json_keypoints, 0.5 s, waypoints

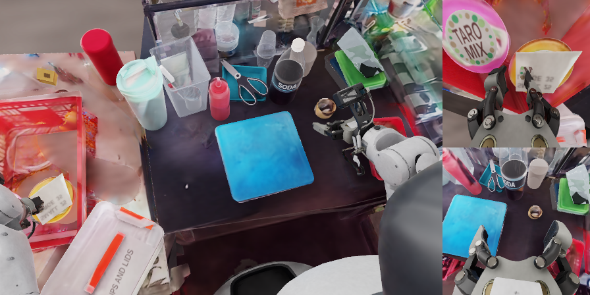R 454 -253 194, 80 10 -59, 13 -99 2, 121. L 469 599 91, 23 16 -96, 41 -91 -5, 34. Camera 175 152 954, 34 -11 -93, -30 -95 0
{"right": {"points": [357.8, -264.5, 265.2, 444.2, -183.1, 192.8, 462.9, -322.5, 195.0]}, "left": {"points": [440.6, 579.7, 206.4, 479.9, 574.0, 90.0, 457.6, 623.1, 92.6]}}

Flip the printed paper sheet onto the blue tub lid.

{"left": {"points": [441.1, 579.8, 206.5, 472.9, 589.4, 90.8, 464.6, 607.6, 91.8]}}
